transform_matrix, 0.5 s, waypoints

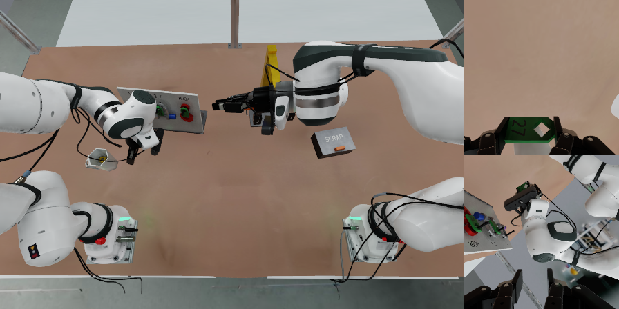R 324 67 378, 6 97 -24, -73 20 65, 34. L 266 460 70, -28 44 -85, -95 -3 30, 56. Camera -53 19 935, 36 1 -93, -1 -100 -1
right matrix: -0.677 -0.734 0.057 0.324 -0.139 0.203 0.969 0.067 -0.723 0.648 -0.239 0.378; gripper: 0.034
left matrix: -0.108 -0.953 -0.285 0.266 -0.896 -0.031 0.444 0.460 -0.431 0.303 -0.850 0.070; gripper: 0.056

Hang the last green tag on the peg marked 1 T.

left matrix: -0.621 -0.633 -0.462 0.226 -0.780 0.445 0.440 0.413 -0.074 0.634 -0.770 0.073; gripper: 0.016
